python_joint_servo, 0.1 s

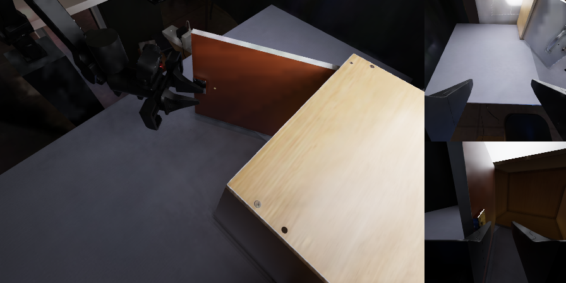R joints 13 131 72 60 -17 1, 575 -62 126, 87 50 1, 50 -87 -1, 28. L joints 0 70 73 -45 -1 -1, 352 254 264, 74 1 -67, 2 -100 1, 86. Camera 787 -254 458, -29 36 -89, 72 69 5
right.servo_j([0.229, 2.292, 1.255, 1.047, -0.290, 0.015])
right.gripper.move(0.028)
left.servo_j([-0.003, 1.227, 1.273, -0.778, -0.011, -0.018])
left.gripper.move(0.086)

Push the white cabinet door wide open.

right.servo_j([0.330, 2.279, 1.227, 1.067, -0.211, 0.017])
